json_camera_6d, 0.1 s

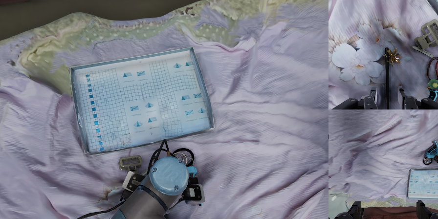R 366 38 997, -12 -11 99, -98 18 -10, 88. L -20 252 1287, -10 41 91, 38 -83 41, 38. Camera 1396, 0 -37 -93
{"right": {"position": [0.366, 0.038, 0.997], "rotation": [0.170, 0.977, 0.132, -0.978, 0.184, -0.097], "gripper": 0.088}, "left": {"position": [-0.020, 0.252, 1.287], "rotation": [-0.921, -0.383, 0.075, 0.378, -0.828, 0.414], "gripper": 0.038}}

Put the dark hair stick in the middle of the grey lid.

{"right": {"position": [0.366, 0.038, 0.997], "rotation": [0.170, 0.977, 0.132, -0.978, 0.184, -0.097], "gripper": 0.088}, "left": {"position": [-0.021, 0.260, 1.309], "rotation": [-0.923, -0.383, 0.039, 0.359, -0.819, 0.447], "gripper": 0.024}}
